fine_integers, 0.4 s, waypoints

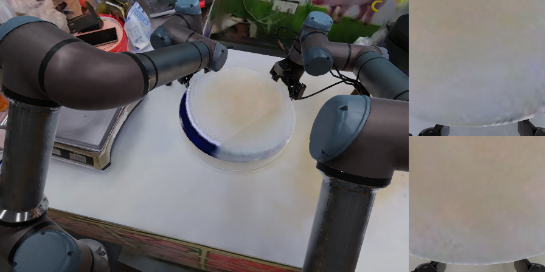R 720 -125 19, -11 11 -99, 73 68 0, 88. L 697 190 25, -9 -12 -99, -76 64 0, 87. Camera 2 22 851, 49 10 -86, 22 -98 2
72018,-12544,1949,-12014,-27444,-891,8756,69692,18971,2461,12665,-27254,977,8733

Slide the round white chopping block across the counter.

67580,-12011,2315,-11978,-27443,-968,8760,64194,17974,2750,12466,-27196,1033,8760
